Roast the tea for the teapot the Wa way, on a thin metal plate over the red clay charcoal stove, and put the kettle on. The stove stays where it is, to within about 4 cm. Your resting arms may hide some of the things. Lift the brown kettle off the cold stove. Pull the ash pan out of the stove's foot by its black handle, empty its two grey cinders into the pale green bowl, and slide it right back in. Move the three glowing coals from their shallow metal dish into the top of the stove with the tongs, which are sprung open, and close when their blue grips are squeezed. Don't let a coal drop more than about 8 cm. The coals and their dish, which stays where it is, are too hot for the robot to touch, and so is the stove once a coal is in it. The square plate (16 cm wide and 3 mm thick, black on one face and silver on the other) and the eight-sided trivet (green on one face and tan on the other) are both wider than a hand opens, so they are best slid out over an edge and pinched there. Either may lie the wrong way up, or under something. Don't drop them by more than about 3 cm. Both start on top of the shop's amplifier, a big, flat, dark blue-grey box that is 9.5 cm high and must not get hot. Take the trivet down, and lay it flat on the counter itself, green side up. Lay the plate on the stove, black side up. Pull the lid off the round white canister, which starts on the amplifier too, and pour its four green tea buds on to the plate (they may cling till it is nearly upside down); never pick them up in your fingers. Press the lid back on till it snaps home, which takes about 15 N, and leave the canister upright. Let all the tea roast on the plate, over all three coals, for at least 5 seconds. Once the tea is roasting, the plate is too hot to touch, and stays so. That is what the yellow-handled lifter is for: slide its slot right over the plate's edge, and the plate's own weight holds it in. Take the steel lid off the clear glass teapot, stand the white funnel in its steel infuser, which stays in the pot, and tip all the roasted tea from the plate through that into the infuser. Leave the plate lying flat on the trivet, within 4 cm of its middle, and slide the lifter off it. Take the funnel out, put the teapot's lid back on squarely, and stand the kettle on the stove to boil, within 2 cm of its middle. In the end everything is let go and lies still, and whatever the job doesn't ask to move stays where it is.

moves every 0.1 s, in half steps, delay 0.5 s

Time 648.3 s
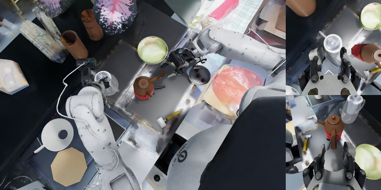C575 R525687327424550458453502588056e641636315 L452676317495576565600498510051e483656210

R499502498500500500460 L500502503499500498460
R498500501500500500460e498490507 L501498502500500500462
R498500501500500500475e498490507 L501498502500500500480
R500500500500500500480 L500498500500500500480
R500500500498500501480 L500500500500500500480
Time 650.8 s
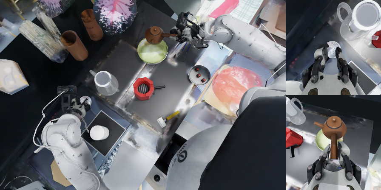C575 R535688383416550522526502596022e642637313 L429690294496577564600498509021e471658188

R503532550
R502530552501504502490
R502528552
R500536543 Le491494494
R502546536 Le491494494
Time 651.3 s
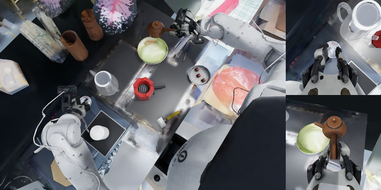C575 R538701399418550526532503595022e633637322 L429690294496577564600498509021e471658188

R501536517 L496498498
R497516510
R496500505
R497498502
hold
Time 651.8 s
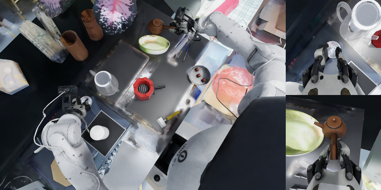C575 R540711410418550528533502594022e623645325 L430691294496577564600498509021e471658188

hold
hold
hold
hold
hold
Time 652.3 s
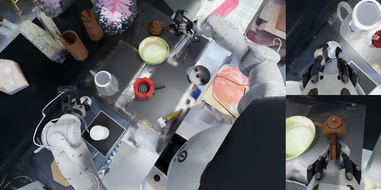C575 R540715411418550528534502594022e618648326 L429690294496577564600498509021e470658188

hold
hold
R501500502500502500535 L500500500500500500525
R501500502500502500535 L500500500500500500525
R502500499500500500529 L500500500500500500521
R500504497499500498510 L500500500500500500505
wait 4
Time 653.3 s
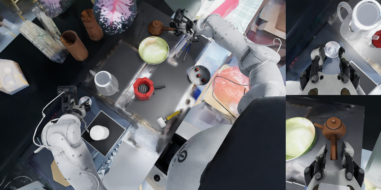C575 R539714412418549529534502594049e618649326 L429690294496577564600498509042e470657187

R510486497 L502486496
R520472493 L501470492
R520452470502494499486 L499446478505492496488
R513440445500490500486 L495430466507484492488
R481448406497480500490 L492440453513468485492
R452464378497474500500 L489456446520456480500e516522438
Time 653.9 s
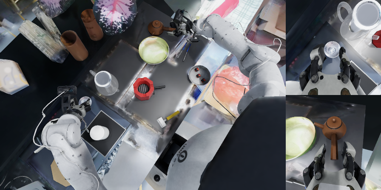C575 R539714411418550528534503594055e619647326 L429690294496577564600498509045e470658187

R440472362496470501500e534448495 L487472427520452477500e523526425
R445470361494468502500e528472487 L481472416520452477500
R462482358495466504500 L480474405522452476500
R479492353496466505500 L476476395522450476500
R513524359498472504500 L472486383519450475500e551520418
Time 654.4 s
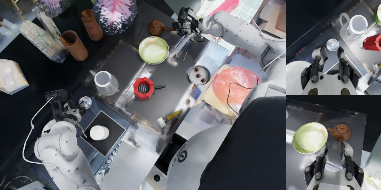C575 R539701399415548522527503596042e632636324 L429677287491572569596488526034e471659181

R538544368500478503500 L469492380519450475500e555514420
R542560370501488502500 L465504381519450475500
R529554367504492505500 L468510389521450474500
R512542368502492506500 L469520400521450474500
R502536370501494504500 L471524412520450477500
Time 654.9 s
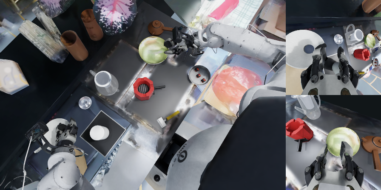C575 R529696363411545495498506600041e640632317 L424670265474562574571460559034e481666164

R496522405 L470532445517458479500
R496514435 L469538473512468483500
R497506472 L474534499507484490500
R500502487 L477528513503494498500
L487514512
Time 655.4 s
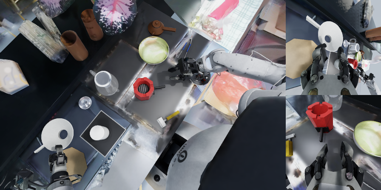C575 R535708331410543488487502599041e649638301 L416671238455557568529437572034e496671153

L498506507
hold
hold
hold
hold
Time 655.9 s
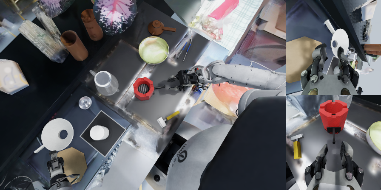C575 R534710320410542486486502599041e651640295 L409678235447556563509430570034e502674157

R480510497 L490514513
R461520495 L479526529
R455520494 L477530533
R458518497 L477526530
R470512497 L483518521
R482508499 L491510514
R491504502500500500460 L496504505500500500467
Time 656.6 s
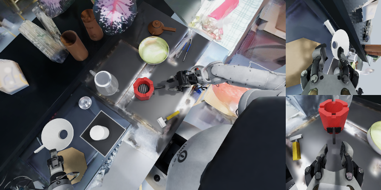C575 R532711319410542487486502599041e650641296 L407680237447556563509430570034e502674159

R497504502500500500460 L500502503500500500467
R498502501500500500472 L500500500500500500480
R501502502500500500491
R501502502500500500491
R501504502500500500491
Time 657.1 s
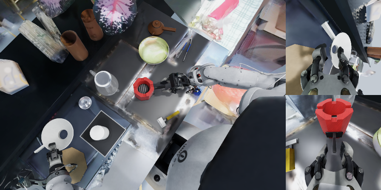C575 R525715318410542486486502599035e646646298 L403685242447557564509430570027e499674164

R529498505 L505484496
R559494508 L510468493
R584496511 L524446509500502500498
R592498513 L537434525500504500498
R596498520 L555438576501512502498
R595496523499502496491 L566454610501516502498
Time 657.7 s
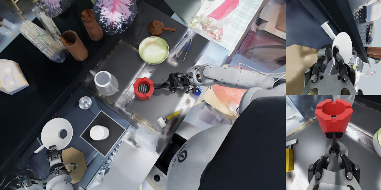C575 R525714318410541486486502599011e646646298 L404685242448557564509430570003e499674164

R569466561500506487491 L580462628501524502498e492502572
R544440594500508480491 L580460625501526502498e492498579
R519416614504510482491 L577470630503522500498
R513416616504512482491 L571486632502518499498
R504428620504514479491 L570500635500514500498
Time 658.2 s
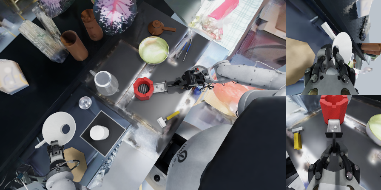C575 R546713322410541486485502599011e653635294 L412673251451557565512430570003e496673166

R500438628506518475491 L566504633500508500498e538490602
R494466618505516466491 L564508627500506500498e548486602
R488488607503512460491e457494578 L563508623503506498498
R475494572501506462491e451500575 L541506584
R462482552500506467491 L528504554
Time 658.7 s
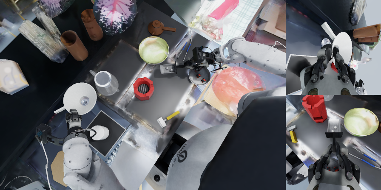C575 R555699347418557494496505600011e654625298 L431667282463557573524430567003e494672184

R453480524499500468491 L510502523
R451480512500498467491 L506500508
R450482503497498467491
R451482502497498467491
R451482505499498468491
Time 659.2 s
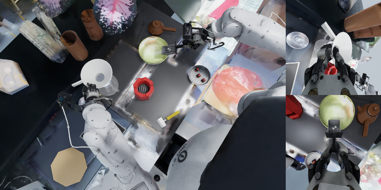C575 R555695371441581504510502599011e645621315 L444669309465556575527429565003e502669203

R448480504499498468491
R448482504497498467491
R448482504497498467491
R454484505500498470491
R460488503498498471491e396456522
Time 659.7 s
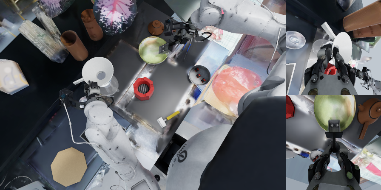C575 R546691374469595502511502599011e629614331 L445669311466556575527429565003e502669205

R471494502497500480491e420458511
R482490509502500486491
R492496506
R494500499
hold
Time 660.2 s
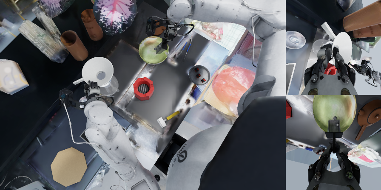C575 R535687374498600499510501599011e606607342 L445669311466556575527429565003e502669205

hold
hold
hold
hold
hold
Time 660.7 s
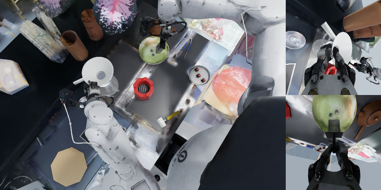C575 R533686375507600499510500599011e595602343 L445669311465556575527429565003e502669205

hold
R499486498500500503491 L500512500500502503498
R499472498 L499524498502504506498
R488462497500494520491 L500528497
R478458494499488536491e563490490 L499524496498502501498
R485470487499486548491e594508481 L498520497
R491480479501486554491 L498526497
R513504465500488556491 L500532497
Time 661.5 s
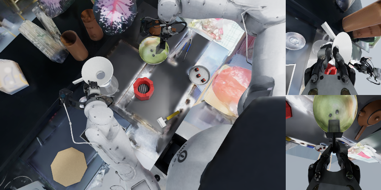C575 R533685375507600499511501599011e597603343 L444669311465555576529429565003e503669204

R526516452499488558491 L500530497e496506485
R546538435499490558491 L500524497e491504484
R559552422500492556491 L499520496
R571570408496494548491 L501518494
R573576404494494545491 L501518494
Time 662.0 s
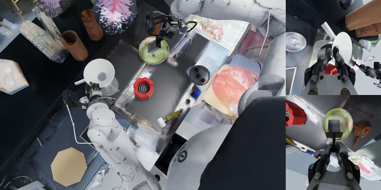C575 R528679371470595498499502600011e616607337 L444674311465554577531430564003e504670202

R567578396493496540491e557582351 L501518494
R560578394491500534491e537568357 L501518494
R542570390490500533491 L501518494
R535568388490500530491 L501518494
R513556412489500521491e506506452 L501518494
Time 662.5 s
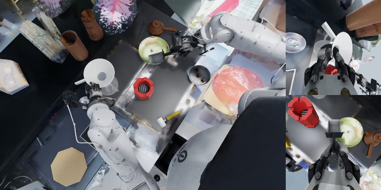C575 R539691354429570494489498599011e645629312 L444675312465553577532429563003e503670201

R493542438491500514491e507486502 L501518494e490502490
R489524466496498505491 L501516494e490502490
R491516482 L502516496
R492502499e501490522 L502514496
R493498500e503488520 L502514496
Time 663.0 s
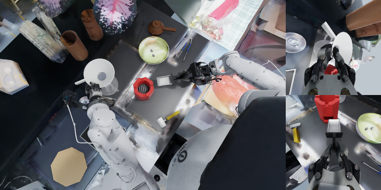C575 R551709328412546488487500599011e653643281 L444675311465553577532429563003e503670201

L502514496
L502514496
L500514497
L500514497
L502514496
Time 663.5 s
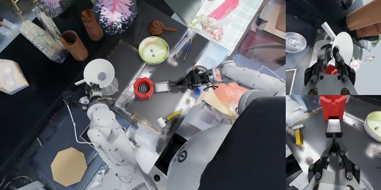C575 R548713322410542487487502599011e654641283 L444676311465553577531429563004e502671200

L502514496
R496500495 L504506495
R493500490 L502496493
R484500492 L504496492
R475500497e497496520 L502492493
R468498497e497498525 L503500498
R468498494 L502508499
R454498492 L500510500
R438496494 L500510500
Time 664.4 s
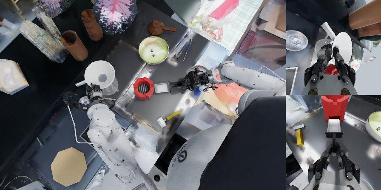C575 R548713320410542487486502599011e654640284 L445676310465555576530430565003e502671200

R430496491 L500510500
R430496491 L500510500
R444496492 L500506500
R458496494
R473498498
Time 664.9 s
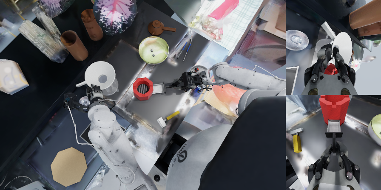C575 R539714319410543487487502599011e652642288 L445677310465555576531430565003e502671199

R483498501
R491500502
hold
hold
hold
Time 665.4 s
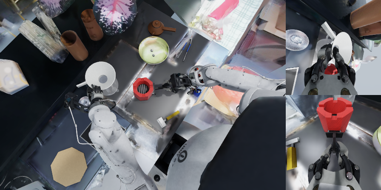C575 R526714317410542487487502599011e647649292 L445678310465554576531430564003e503671198

R500500503500502500531 L500502500500500500526
R500500503500502500531 L500502500500500500526
R500500500500502500525 L500498500500500500519
R500500500500502500507 L498492501
L498494501
L498496501
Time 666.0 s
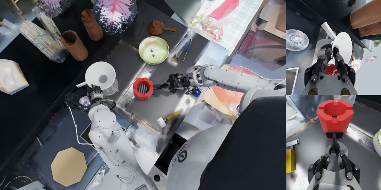C575 R524714317410542487486502599013e646650293 L445679310465554576531430564006e503671198

hold
R510490500 L504484492
R520478503 L508472481
R529462518504494495516 L506452458501504512540
R534452535508490491516 L504440439500510523540
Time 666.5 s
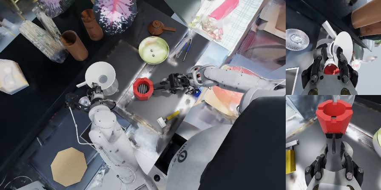C575 R524714317410542488487502599040e646650292 L445679310465555576531430564028e503672198

R519460574521478481511 L497426410497510540540
R504478598528468474500 L492418390497508552540e497518404
R496480624532466473500 L503432375495502556529e520516387
R500484628533464470500e436414637 L512446368494498555515
R508488630533464470500e425392630 L531486369490494556500
R517494625533462470500 L545518370485492557500
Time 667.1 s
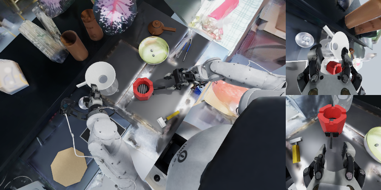C575 R530707322413547484482499598054e648643296 L445668299462551577541434563065e501673189

R538504622533462467500 L564580399481492545500
R550508622533464467500 L567614424481492535500
R566516613532466466500 L568638451480494520500
R583526605531468461500e412430529 L559638465481494515500
R599530590531474459500e433446518 L541600481487496510500e552490488
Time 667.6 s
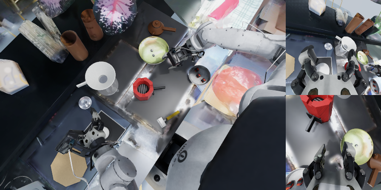C575 R532703350434571475450483585056e634624325 L446654267438528573566467568100e505674159

R612532581533476455500 L529568488491498504500e543496500
R607532554526484458500 L514530495
R595528539523492460500 L506516498
R570522519514496472500
R540512507507498482500e470480503
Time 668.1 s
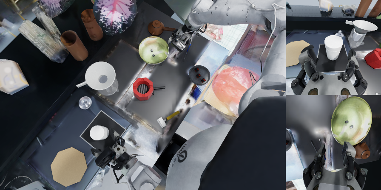C575 R547706379465592482421482559056e613602339 L458679252426519565566496575100e522667135

R516504505504498492500e471480502
R508500501501498494500
R504502499
hold
hold
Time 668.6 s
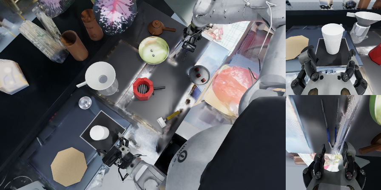C575 R570713390497600498413498548056e607597340 L461685251426519564565499576100e527666135

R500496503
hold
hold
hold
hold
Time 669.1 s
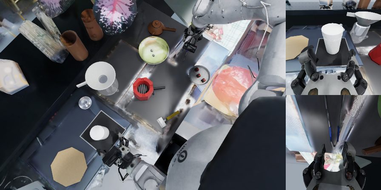C575 R572714390500600499412501548056e604595341 L461685251426519564565499576100e527666135

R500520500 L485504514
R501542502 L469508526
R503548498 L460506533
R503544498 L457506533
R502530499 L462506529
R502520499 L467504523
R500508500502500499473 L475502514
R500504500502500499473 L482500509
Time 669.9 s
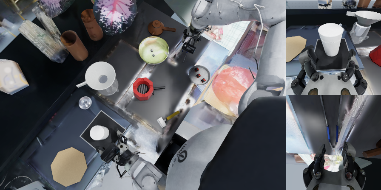C575 R572718391500600499412500548056e602597341 L458686254426520564565498576100e525668138

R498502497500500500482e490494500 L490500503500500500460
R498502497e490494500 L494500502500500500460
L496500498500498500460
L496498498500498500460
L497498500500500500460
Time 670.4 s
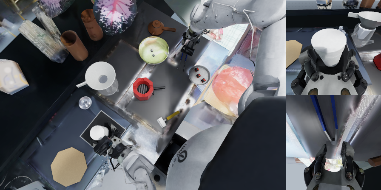C575 R572723391501600500412501548040e599601342 L451688260426519564565498576100e521672145

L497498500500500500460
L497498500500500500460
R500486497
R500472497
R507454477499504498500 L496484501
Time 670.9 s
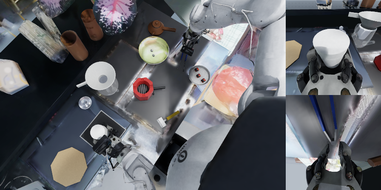C575 R572723391501600500412501548030e598600342 L450688261426519564565498576062e521672146

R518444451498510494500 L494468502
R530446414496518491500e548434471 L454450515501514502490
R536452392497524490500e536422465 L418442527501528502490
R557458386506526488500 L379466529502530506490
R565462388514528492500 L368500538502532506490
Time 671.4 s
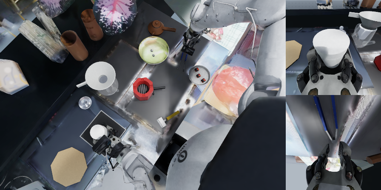C575 R573720389502600499413502548030e600597341 L450688261426520564565498576062e519672146

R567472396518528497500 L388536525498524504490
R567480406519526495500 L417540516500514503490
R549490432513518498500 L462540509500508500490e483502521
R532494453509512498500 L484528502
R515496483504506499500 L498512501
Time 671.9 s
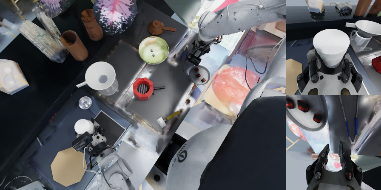C575 R584709366510599500425508565030e610582334 L435681267442520579580497560062e506671147

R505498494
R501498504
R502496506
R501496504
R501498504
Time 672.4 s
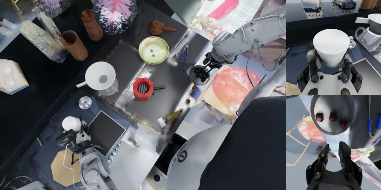C575 R596706349513599510437500578030e614570326 L421689270449519584586498552062e496671152

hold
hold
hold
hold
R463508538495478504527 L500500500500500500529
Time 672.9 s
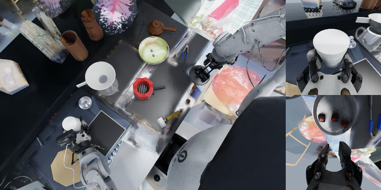C575 R596706348513599510437501578030e614570326 L421689270449519584585498552062e496671152

R427518576488458507527 L500500500500500500529
R407524599484452509518 L500500500500500500525
R407528596483452508500 L500500500497500500507
R415526583489458508500 L508494487
R422526572493464510500 L516486475
R447520546496474508500 L535478441503498498529
R469516529498484504500e454506515 L553468417505498496529
R488510507498492501500e463494508 L569466400522494489518
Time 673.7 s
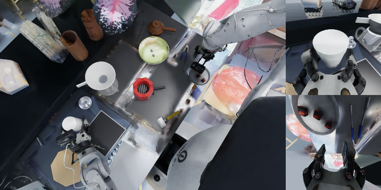C575 R582709363507600503417504555056e613579331 L421689270449519584586498552090e496670151

R498504504 L581466395538490481500
R500504497 L586484395543490470500
R502502496 L585490397545494466500
L579498402542496463500
L574506406539496458500e598436458
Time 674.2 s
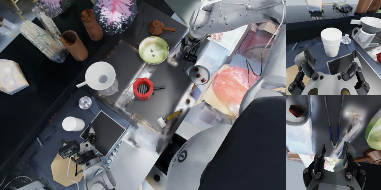C575 R567713376500600500405500533056e606589338 L429682259449515585585494552117e504667139

Re487492500 L566512415535500453500e581434464
Re486492501 L559518420530502450500
L544526429520502447500
R502504496 L536534438515502443500
R502502499 L522538453508500444500
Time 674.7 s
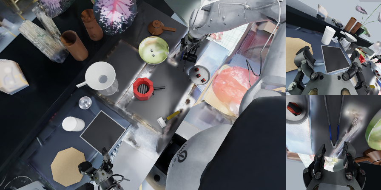C575 R567713377501600500405501532056e604589339 L450676234446495584574450545118e529654121

L511544462500498444500
L494540472493492445500
L481540479488488444500
L470532490486484448500
L464530495482480453500e490524507
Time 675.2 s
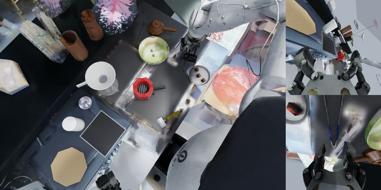C575 R567713377501600500405501532056e603588339 L461681216444502583540413529118e539638113

L454522502483474458500e493552520
L445514504483468461500
L440508508482464466500
L436504511483462468500
Re490494500 L451498518489470476500
